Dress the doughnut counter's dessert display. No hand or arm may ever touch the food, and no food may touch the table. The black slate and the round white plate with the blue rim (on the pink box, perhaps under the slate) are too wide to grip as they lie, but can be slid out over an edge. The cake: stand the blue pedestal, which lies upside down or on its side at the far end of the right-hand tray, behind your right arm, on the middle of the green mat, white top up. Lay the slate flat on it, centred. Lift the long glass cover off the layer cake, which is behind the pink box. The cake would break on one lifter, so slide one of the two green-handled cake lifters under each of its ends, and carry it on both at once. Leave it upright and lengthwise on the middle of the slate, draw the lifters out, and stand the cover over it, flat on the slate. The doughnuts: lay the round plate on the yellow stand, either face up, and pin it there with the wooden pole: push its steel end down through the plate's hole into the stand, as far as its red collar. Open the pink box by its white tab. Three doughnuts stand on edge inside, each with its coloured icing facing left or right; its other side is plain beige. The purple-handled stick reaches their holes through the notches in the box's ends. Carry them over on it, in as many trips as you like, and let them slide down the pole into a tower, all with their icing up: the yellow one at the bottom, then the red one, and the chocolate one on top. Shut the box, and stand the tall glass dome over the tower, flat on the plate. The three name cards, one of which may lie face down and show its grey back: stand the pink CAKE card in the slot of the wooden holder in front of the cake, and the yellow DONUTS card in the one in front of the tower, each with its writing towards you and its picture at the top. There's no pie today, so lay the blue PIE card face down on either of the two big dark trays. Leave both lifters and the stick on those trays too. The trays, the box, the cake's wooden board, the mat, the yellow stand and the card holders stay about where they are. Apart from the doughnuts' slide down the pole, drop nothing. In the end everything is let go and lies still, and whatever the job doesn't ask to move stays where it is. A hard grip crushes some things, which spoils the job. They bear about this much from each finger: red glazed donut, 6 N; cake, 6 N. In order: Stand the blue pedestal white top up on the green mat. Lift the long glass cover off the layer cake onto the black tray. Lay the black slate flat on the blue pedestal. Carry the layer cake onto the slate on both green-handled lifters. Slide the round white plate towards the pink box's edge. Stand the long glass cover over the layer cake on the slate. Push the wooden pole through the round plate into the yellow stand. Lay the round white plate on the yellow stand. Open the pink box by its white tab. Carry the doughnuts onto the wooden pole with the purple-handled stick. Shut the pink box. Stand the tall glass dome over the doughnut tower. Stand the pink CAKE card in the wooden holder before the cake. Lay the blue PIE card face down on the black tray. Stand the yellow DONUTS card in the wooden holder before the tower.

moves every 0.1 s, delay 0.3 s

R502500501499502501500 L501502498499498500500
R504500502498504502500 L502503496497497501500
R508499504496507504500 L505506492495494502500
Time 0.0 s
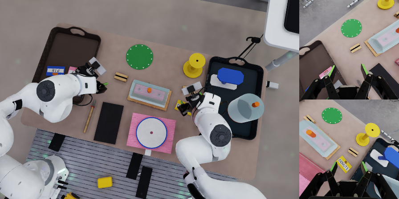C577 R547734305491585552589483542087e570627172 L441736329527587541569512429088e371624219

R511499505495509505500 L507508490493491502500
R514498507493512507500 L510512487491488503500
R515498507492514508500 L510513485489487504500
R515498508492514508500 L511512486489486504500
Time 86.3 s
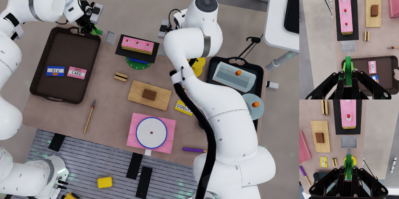C577 R534722356493600502524500597018e560655235 L436720380526596493475499403019e381644271

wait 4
R502500497500502500490 L496502500
R504500494500504500490 L493504500500498499490
R508500487501509500490 L486507499500496498490
R511499483502513500490 L482509497500495498490
R515500478502515501490 L476512496500495498490
R516501475502517501490 L475514496500494497490
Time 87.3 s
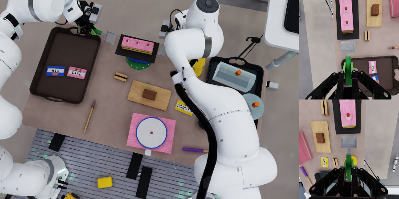C577 R535721355492600502529500596018e560652233 L434722381527596493477499403019e381644270

R518501474502519500490 L473516497501493497490
R517501474502519500490 L473515496501493497490
R517500475503518500490 L474514495500493497490
R518501475503518500490 L474514496500493497490
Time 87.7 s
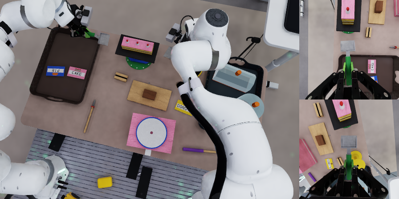C577 R541721346492599506551499586018e563643222 L424727380531595495486499401019e377641267

R517501474502518500490 L474515497500493498490
R516501474502518500490 L475515496500493498490
R518501476502518500490 L475514496500493497490
R518501475502518500490 L473514497501493497490
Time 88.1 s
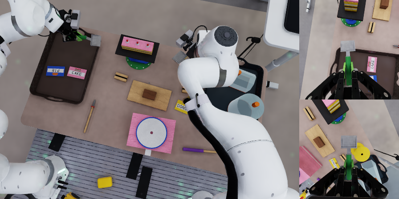C577 R549721336494599511573497569018e566635210 L412733379535594499497500400019e374639265

R517500475502518501490 L477516497501494498490
R517500474502518500490 L482519497500495498490
R518501474502518500490 L489522497500497498490
R518502475502519500490 L491525499
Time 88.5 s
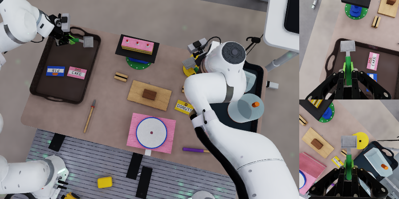C577 R556721326496599514589497546018e568631199 L401740378538592503508500400019e371638263

R517507476503518500490 L497526499
R517510477502516500490 L501524500
R515516478502516500490 L501517500
R515519479502515500490 L501513500
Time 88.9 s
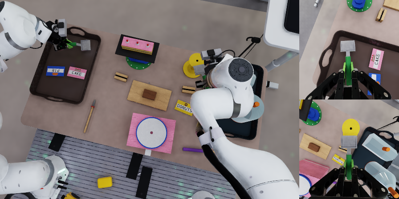C577 R562721318499599517597497522018e571628189 L396748377540592504512499401019e370639265

R513523479502515500490 L500507499
R513523479502515501490 L501505499
R514522480502514500490
R514522480502514500490
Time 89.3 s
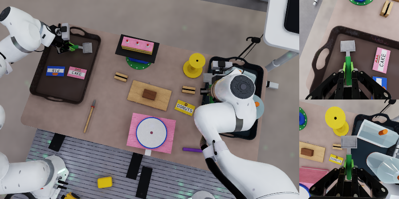C577 R570728308503598519600497495018e573627181 L396756377540592504512499401019e370641268

R513524481502513500490
R511525484502512500490
R508526488502509500490
R504525493501505500490
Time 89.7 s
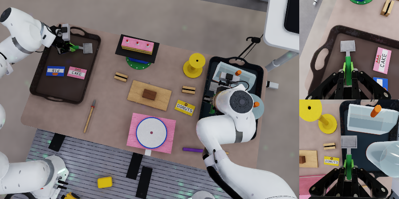C577 R576738300507598519596499474018e573627178 L396757377540592504512499401019e369641268

R503518497
R501514499
R500512499
R500514499
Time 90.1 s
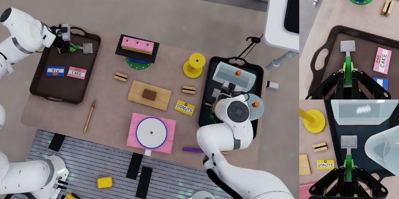C577 R579748295508598520593499463018e573627179 L396757377540591505512500401019e369641268

R501512500
R500506500
R500505499
R500506499
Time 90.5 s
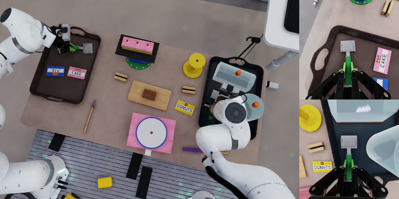C577 R579753295508598520593499463018e573627183 L396757377540591505512500401019e369641268

R500509500
R500508500
R500506500
R500504499
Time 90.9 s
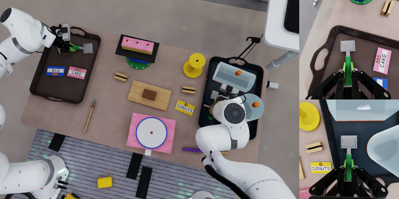C577 R579756295508598520593499463018e573628185 L396757377540591504512500401019e369641268

R500502499
hold
hold
hold
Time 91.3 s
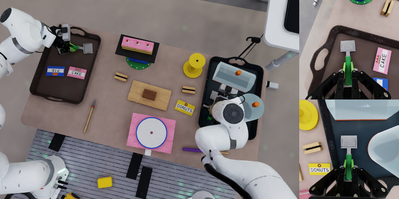C577 R579758295508598520593499463018e572628186 L396757377540591504512500401019e369641268

hold
hold
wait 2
R500501499500501500522 L499500500500499500522
R500502499500501500522 L499500500500499500522
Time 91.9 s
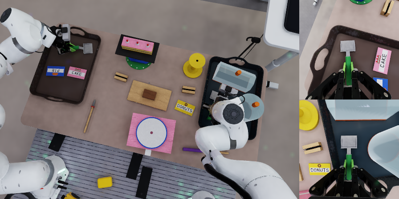C577 R579758295509598520593500463018e572628186 L396757377540591504512500401019e369641268

R499502499500500500522 L500500500500500500522
R500499502500500500514 L501500501500500500513
R500493500500500499505 L499494501
R500487499 L496488500
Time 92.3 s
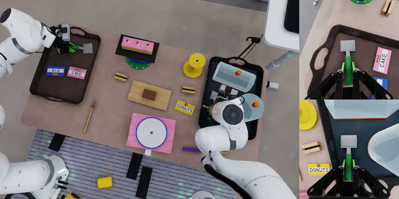C577 R579758294509598520593499462031e572628186 L396757377540592505513500401032e369641268

R498473496 L494474499
R498464495 L493465498
R498459495 L494461499
R498462496 L495463499
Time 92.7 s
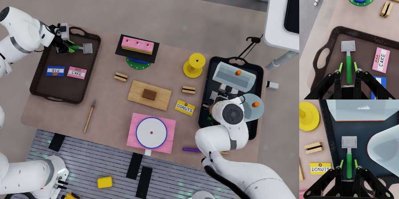C577 R579755295510597520593499463041e572628183 L395754377540591505513500401041e369640267

R498473498 L497474499
R498482499 L499483499
R498494500 L500495499
R499498499
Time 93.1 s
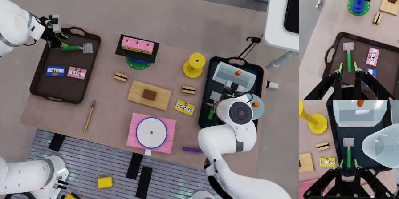C577 R579739294510597521593499462041e573627172 L393738377540591505513500401041e369636261

R498500499
hold
hold
hold
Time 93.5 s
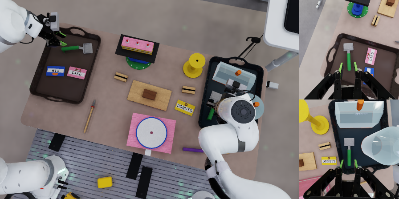C577 R578736294510597520593498462041e573627170 L393735377540591505513500401041e369635260

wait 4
L505500499e502500499
L520498492499502501500e506498496
L541497482497503503500e512495491
L559494470496504505500e517492485
L570493460496505506500e520491479
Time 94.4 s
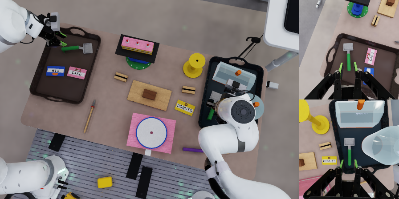C577 R578736293509597520593499462041e573627170 L395735376540592504512499401041e370635259

L576492449496505507500e520490475
L578492439496506509500e518490471
L577491429497506510500e514490468
L572491422499506510500e509490466
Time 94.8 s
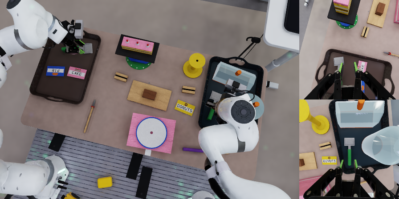C577 R578736293509597520593499462041e573627170 L421733362533594496505494400041e377632253

L564492416500506510500e503491465
L555492413502506510500e498492466
L546492414503505509500e493493468
L536492416504505507500e488494471
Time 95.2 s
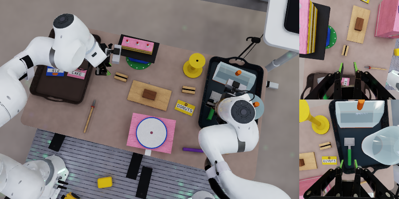C577 R578736293509597520593499462041e573627170 L455729331519598489496490401041e383628240

L526493421505505506500e485495476
L518494430505504505500e483496481
L511496440505503504500e484498486
L506497454504502502500e486498491
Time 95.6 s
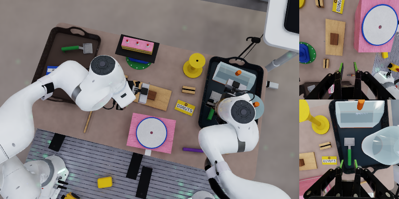C577 R578736293509597520593499462041e573627170 L475726294505600492488493401041e381626227

L503498467503502501500e488499494
L501498482e493500497
L499500495e497500499
L498500500
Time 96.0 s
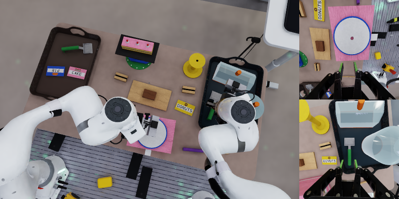C577 R578736293509597520593499462041e573627170 L480724270500600499483499401041e375625222

hold
hold
hold
hold
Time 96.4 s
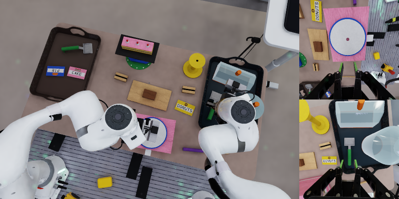C577 R578736293509597520593499462041e573627170 L480724268500600499483499401041e374625221

R503496503 L500503500
R505491506502500500500 L501505500
R510487514504500499500 L502512500501500500509
R513486518505500498500 L503516500501500500509
R518490523506500497500 L503519499500500500508
R519493527506500497500 L503517500
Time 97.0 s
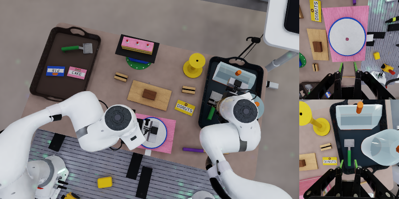C577 R579733295509597522593500462041e573627170 L480725267500600499483499401042e374625221

R520499528506501496500 L502512500
R519500528506501496500 L502509500
R519501528507500497500 L503504499
R519501528507500497500 L504501499
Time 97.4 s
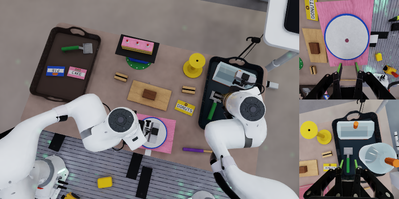C577 R586729305513594531593500462041e573627173 L481732267499600500483500402050e376625222

R520501527507500496506 L508500499
R518501528507500496506 L510500498
R518501527507500497505 L513501497
R520501527507501497500 L513501497
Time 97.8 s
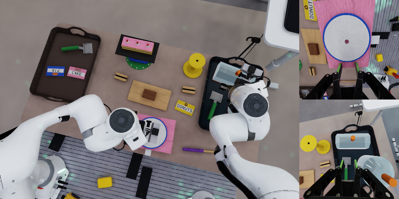C577 R594729316517590540593500462042e573627182 L481733267500600500483500402050e378625223

R517501525506501497500 L514500497
R514501522505500498500 L514501497
R509501515503500499500 L514502497
R508501510503500499500 L514502497
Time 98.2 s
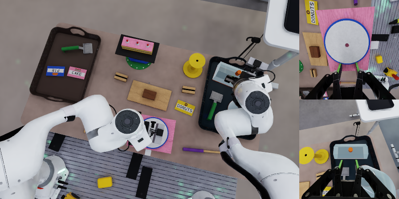C577 R601729325520586548592500462047e574628190 L485733266500600500483500402051e380625224

R503501505 L514503497
R501501503 L515503496
L515503496
L514503496
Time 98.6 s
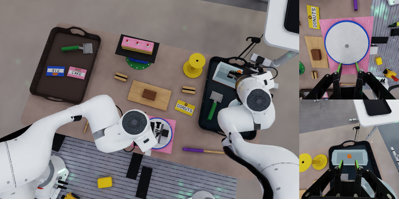C577 R605729332522582552592500462047e575630195 L491733266500600500483500402051e385626225

L513503497
L511503498
L508503498
L506503498
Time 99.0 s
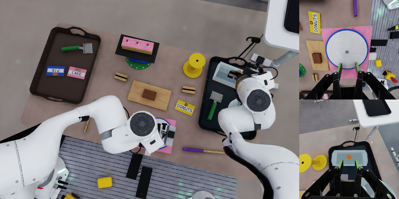C577 R605729332522582553592500461047e576630195 L496733265500600500483500402051e389627226

L502501499
L499498500
L495490501
L491481502
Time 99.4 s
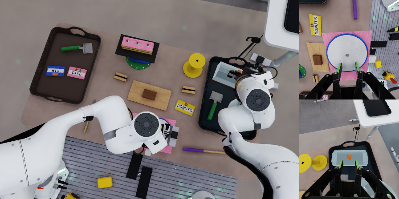C577 R605729332522582553592500461047e576630196 L499733264500600500483500402051e390627227

L487472502
L487472502
L490479501
L493484501
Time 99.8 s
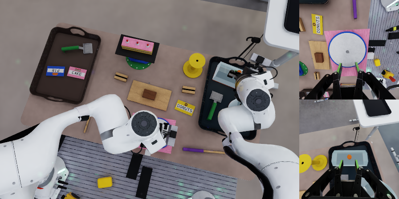C577 R605729332522582553592500461047e576630196 L496727265500600500483500401051e387627226

L495487500
L495486500
L496488500
L497492500
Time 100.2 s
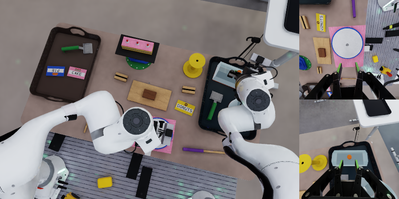C577 R605729332522582553592500461047e576630196 L492719265500600500483500401051e382625224

L498495500
L498495500
L498493500
L498492500
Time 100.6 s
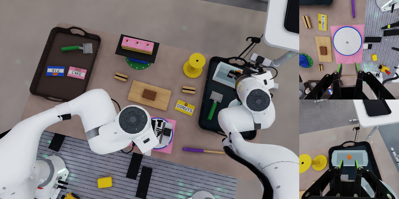C577 R605729332522582553592500461047e576630196 L490714266500600500483500401051e379625223

L498494500
L499497500
hold
hold
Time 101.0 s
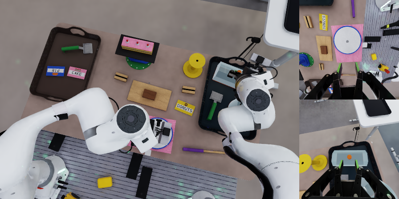C577 R605729332522582553592500461047e576630196 L490711266500600500483500401051e378625222

hold
R501502502 L497502500499502500500
R502505503 L494504501500505500500
R503511507 L487508503500509499500
R504514509 L483510505500512499500
R505516511 L477513508500515499500
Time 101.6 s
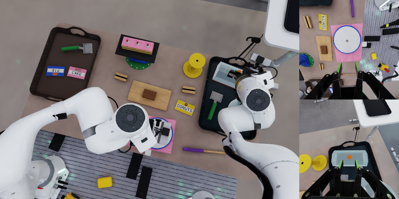C577 R605730333522582553592500461047e576630197 L489711266499600500480499402051e377625222

R505515511 L475515508500517500500
R504511508 L474516508500517500500
R503508506 L474516508500517499500
R502504503 L474515508501518499495
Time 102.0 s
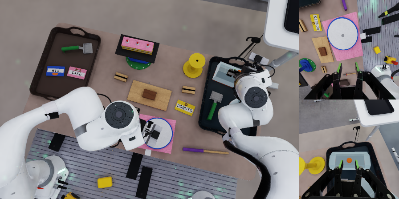C577 R607736336522582553592500461047e577632203 L481716268500600499461499408051e372625221

R501503502 L473516508501518499495
L475515508500518499495
L475516508500518500500
R501499500500500500460 L475515508501517500500
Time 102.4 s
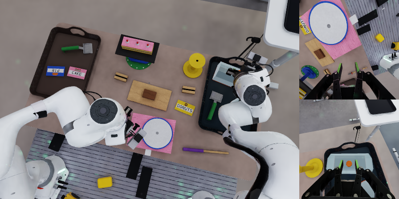C577 R608739339522582553592500461047e577634207 L469722271500600499438499422047e365625219

R501499500500500500460 L475515507501517499500
R500500500500500500460 L474515508500518499500
R500500500500500500465 L473516508500518500500
R500500500500500500475 L475515507500518500500
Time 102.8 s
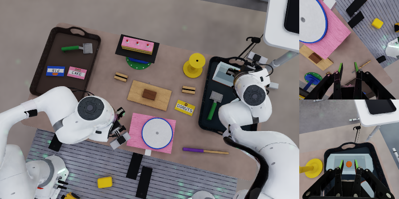C577 R608739339522582553592500461040e577634207 L459729274499600500419499441045e359625218

R500500499500500500479 L476515507500518499500
R500500499500500500479 L475515508500518499495
R500500499500500500479 L474516508501517499495
R500498500 L474515508501517499495
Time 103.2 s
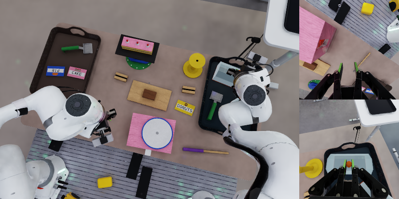C577 R608739339522582553592500461021e577634207 L449734277499600499407499462045e354626218

R500496500 L474515508500518499500
R500487500 L474515508500518500500
R500479500 L478514508500515500500
R499480500 L486509505501510500500
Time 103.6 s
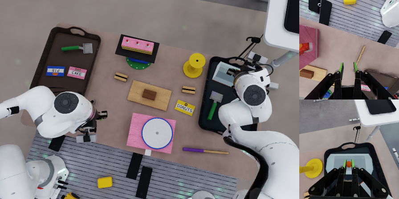C577 R608739339522582553592500461021e577634207 L436742281500600499400500492039e347628217

R500484500 L490506504501507499500
R500487501 L491505503501507500500
R500484501 L490506503500506500500
R500485500 L493504503500504500500
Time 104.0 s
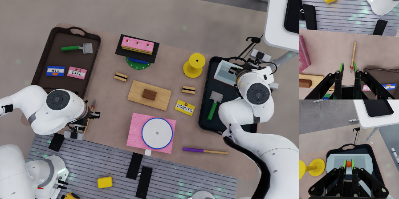C577 R608733339522582553592500461021e577632203 L428746283500600499401500512038e343629218

R500489500 L495503502500504499500
R500494501 L497501501
R500493501 L497501501
R500491501 L497502501501502500500
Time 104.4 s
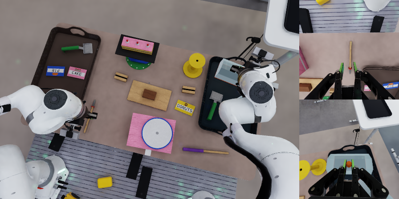C577 R608729339522582553592500461021e576631201 L425748284499600499402499519038e342629217

R500489501 L496503502501503500500
R500490500 L496503502500503500500
R500493501 L498501501
R500496501
